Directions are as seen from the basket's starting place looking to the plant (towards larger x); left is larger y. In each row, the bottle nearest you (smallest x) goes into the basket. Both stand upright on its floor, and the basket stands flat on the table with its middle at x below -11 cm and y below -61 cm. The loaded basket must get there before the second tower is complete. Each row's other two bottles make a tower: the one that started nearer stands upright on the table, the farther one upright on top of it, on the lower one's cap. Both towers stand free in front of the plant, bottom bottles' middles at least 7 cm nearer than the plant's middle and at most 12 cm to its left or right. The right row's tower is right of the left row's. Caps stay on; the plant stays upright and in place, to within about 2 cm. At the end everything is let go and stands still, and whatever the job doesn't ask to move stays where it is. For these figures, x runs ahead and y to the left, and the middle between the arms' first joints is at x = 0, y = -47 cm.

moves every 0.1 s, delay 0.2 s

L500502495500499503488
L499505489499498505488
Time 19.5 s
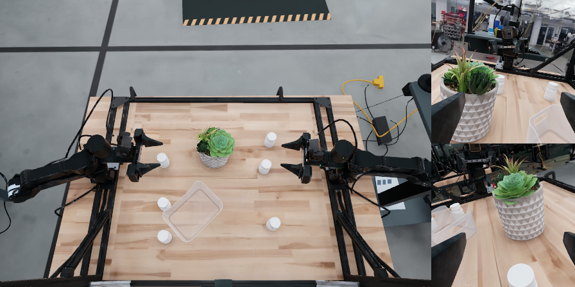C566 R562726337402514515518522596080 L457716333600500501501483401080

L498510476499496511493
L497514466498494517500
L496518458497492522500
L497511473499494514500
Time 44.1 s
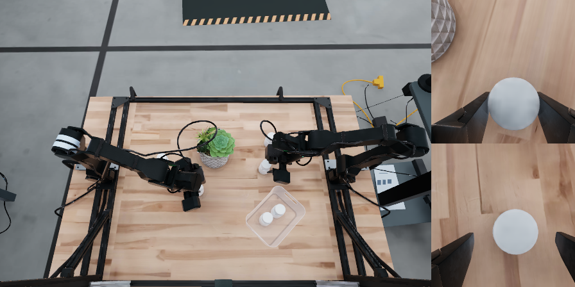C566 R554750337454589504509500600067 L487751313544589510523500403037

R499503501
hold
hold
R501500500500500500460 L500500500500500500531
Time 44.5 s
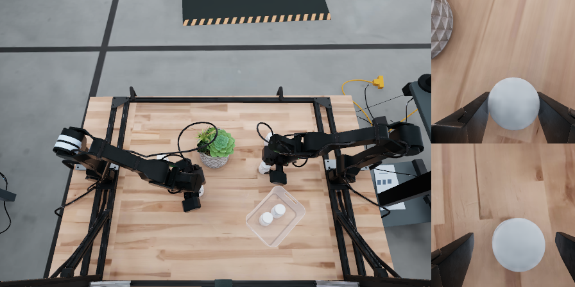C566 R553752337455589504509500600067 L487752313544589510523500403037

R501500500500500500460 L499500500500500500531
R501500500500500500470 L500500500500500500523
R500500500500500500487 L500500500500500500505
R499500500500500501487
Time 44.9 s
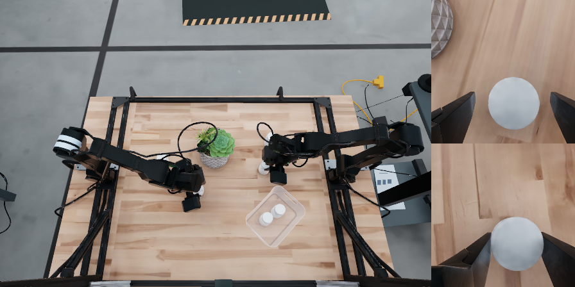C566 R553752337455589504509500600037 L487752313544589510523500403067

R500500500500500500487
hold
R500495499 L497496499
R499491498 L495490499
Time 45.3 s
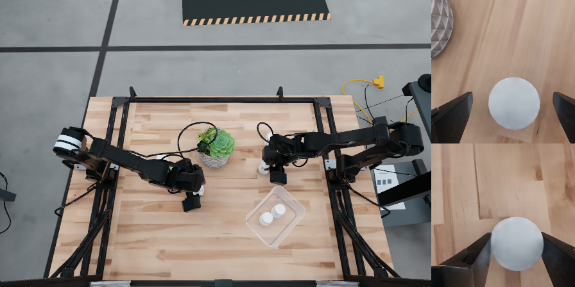C566 R554752337455589504509500600037 L487752313544589510523500403067

R493487492500503501490 L489482501
R486486484500505501490 L484476503
R474487475500508500490 L469479512
R466491470500510499490 L456485519500501500500
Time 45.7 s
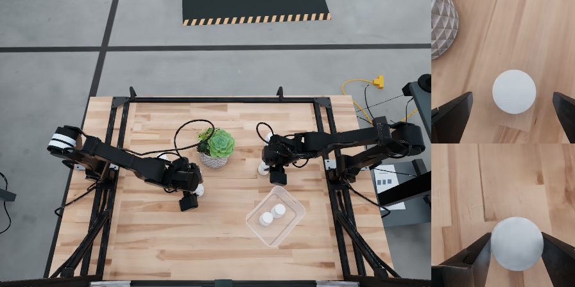C566 R551748334454589505512500599037 L483745314545589511524500403067

R459494469499511500490 L448494528
R455496471499512500490 L447497532500502501500
R452497477499512500490 L450501537
R450498481500512500490 L454503540500502501500
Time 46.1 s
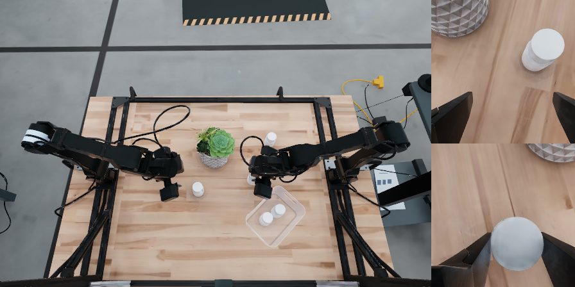C566 R536746322456589512526500596037 L464740323545589510523499403067

R457499487500510500490 L463504538
R463498491500508501490 L471504534500502500500
R476500496500505500490 L483502523
R484500499500504500490 L489501515
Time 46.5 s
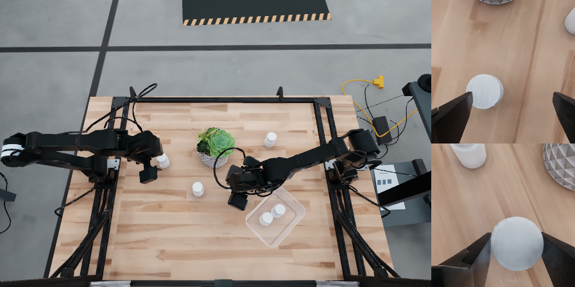C566 R518745315458589518540500592037 L448741338545589509522499402067

R493499500 L495501506
R498500500 L498501502
hold
hold
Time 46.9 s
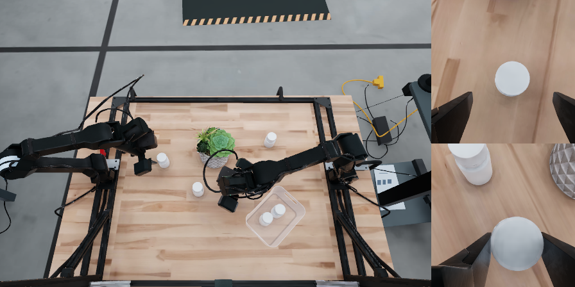C566 R515746314459589519543500590037 L445741342545589508521499402067

hold
R499504500 L502505500
R500509499 L504511500501501500500
R500514500 L510520501
R500518500 L514527502
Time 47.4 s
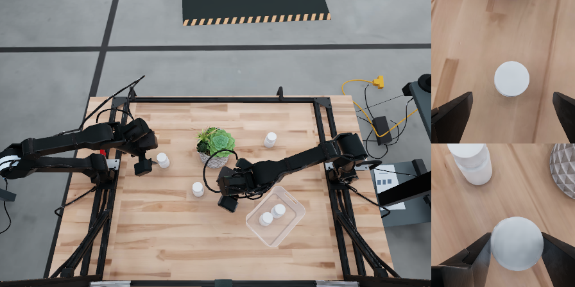C566 R514747314459589520543500590037 L446743342546589508520498402067

R500513501 L513522502
R500508500 L509516501
R500503500 L504508501
L501503500
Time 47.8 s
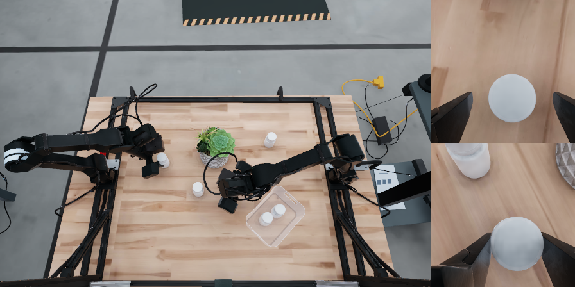C566 R515752314459589520543500590037 L451751343546589508519499402067

hold
hold
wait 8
R500500500500499500531 L500500500500500500460
R500500500500500500531 L500500501500500500460
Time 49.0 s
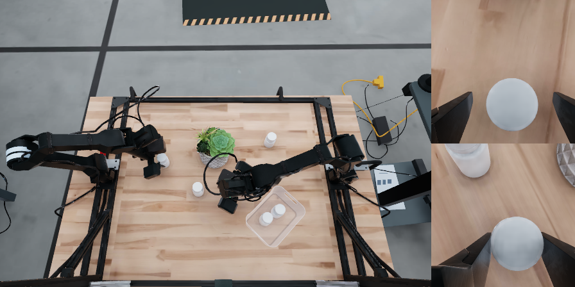C566 R515752314459589520543500590037 L451752343546589508519499402067

R500501499500500500523 L500500500500500500470
R500499500500500500505 L499500500500500500487
R500499500 L499500500500500500487
R499500500 L500500500500500500487
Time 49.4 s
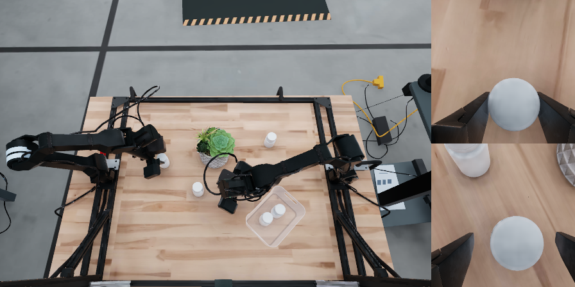C566 R515753314459589520543500590067 L451752343546589508520499402037

hold
R503495499 L500496500
R505490498 L500493500
R510479500 L504485495
R514471502 L508480491
R530471509 L515475482
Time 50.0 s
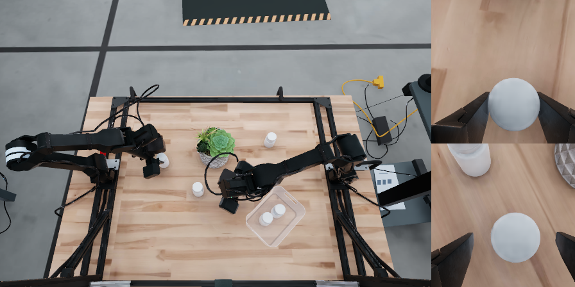C566 R517749314459589519542500591067 L451749342545589508519499402037

R545476515500499500500 L520474475499499500490
R553486523 L524474470
R555493528500498499500 L526474469
R553500535 L528475466500498500490
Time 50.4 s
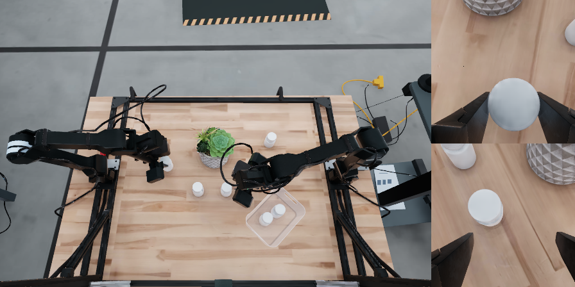C566 R532738320458589519542500591067 L459740333545589508520499402037

R550502538501498500500 L529477465
R546505543 L527481467
R542506546501498500500 L526482469500498499490
R537507551 L521488474
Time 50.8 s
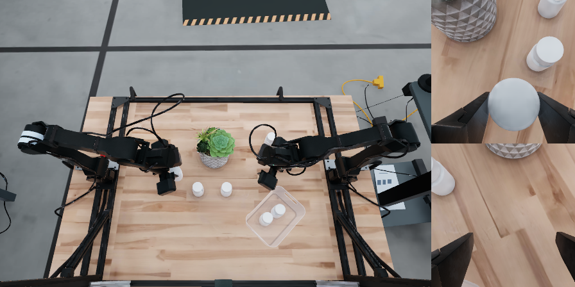C566 R552738336458589519540500591067 L471731320545589509522499402037

R533507552501498500500 L518492479
R524505548 L511500487
R518505542 L506503493
R510503529501499500500 L502503498
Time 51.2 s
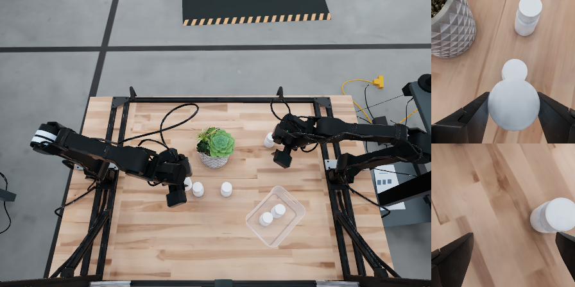C566 R564741357458589518539499592067 L478728312545589511523500403037

R505502518
R501500508
R500500503
hold
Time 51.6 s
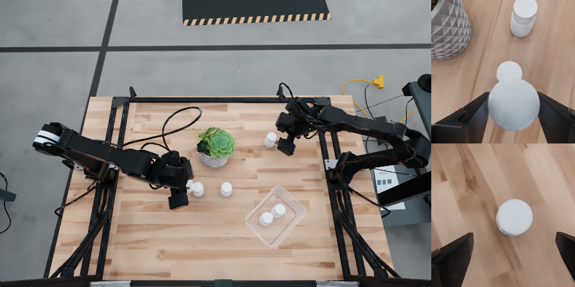C566 R567742365458589518538499592067 L479729311545589511523500403037

hold
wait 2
R499502501 L504500501
R497505501 L509500502
R494512503 L517502503
